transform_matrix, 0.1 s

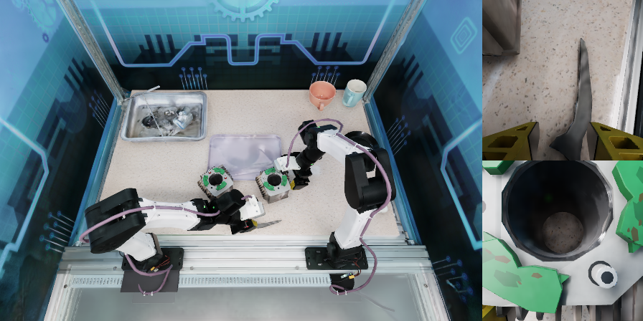R 278 -159 66, -16 47 -87, 95 33 0, 72. L 128 -29 49, 17 -66 -73, -97 -25 0, 36. Camera -169 2 960, 50 1 -86, 0 -100 -1
right matrix: -0.281 0.946 -0.163 0.278 0.820 0.325 0.470 -0.159 0.498 -0.002 -0.867 0.066; gripper: 0.072
left matrix: 0.181 -0.969 0.170 0.128 -0.710 -0.249 -0.658 -0.029 0.680 -0.001 -0.733 0.049; gripper: 0.036

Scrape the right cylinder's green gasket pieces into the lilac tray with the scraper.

right matrix: -0.282 0.945 -0.163 0.278 0.820 0.326 0.470 -0.159 0.498 -0.001 -0.867 0.066; gripper: 0.047
left matrix: 0.104 -0.989 0.101 0.119 -0.711 -0.145 -0.688 -0.054 0.696 0.000 -0.718 0.044; gripper: 0.035
